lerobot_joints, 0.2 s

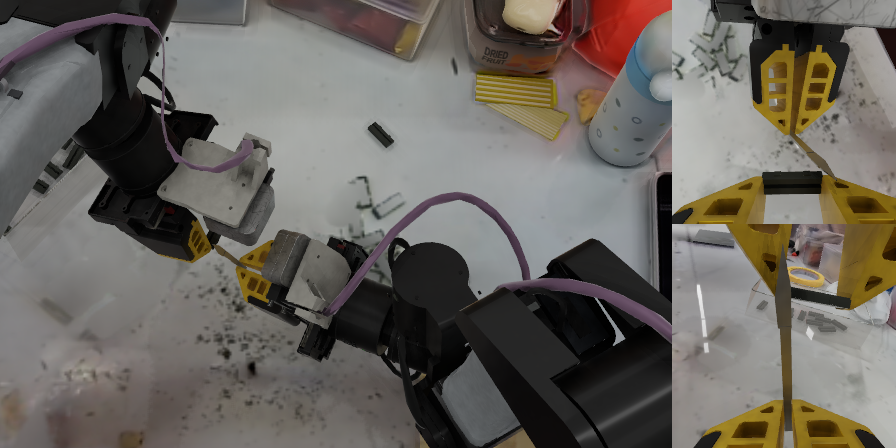R joints 28 111 20 77 -35 -20, 287 31 83, 44 88 -19, 89 -40 21, 4. L joints -16 109 91 -77 27 100, 304 65 140, -20 -41 -89, -90 43 1, 27. Camera -2 0 866, 39 -5 -92, -3 -100 4
{"right_j1.pos": 28.5, "right_j2.pos": 110.7, "right_j3.pos": 20.4, "right_j4.pos": 76.9, "right_j5.pos": -34.6, "right_j6.pos": -20.2, "right_grip.pos": 4, "left_j1.pos": -16.0, "left_j2.pos": 109.2, "left_j3.pos": 91.1, "left_j4.pos": -77.2, "left_j5.pos": 27.0, "left_j6.pos": 100.2, "left_grip.pos": 29}

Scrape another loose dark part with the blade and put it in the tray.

{"right_j1.pos": 28.5, "right_j2.pos": 110.7, "right_j3.pos": 20.4, "right_j4.pos": 76.9, "right_j5.pos": -34.6, "right_j6.pos": -20.2, "right_grip.pos": 0, "left_j1.pos": -17.0, "left_j2.pos": 109.4, "left_j3.pos": 91.3, "left_j4.pos": -77.2, "left_j5.pos": 26.6, "left_j6.pos": 99.8, "left_grip.pos": 0}
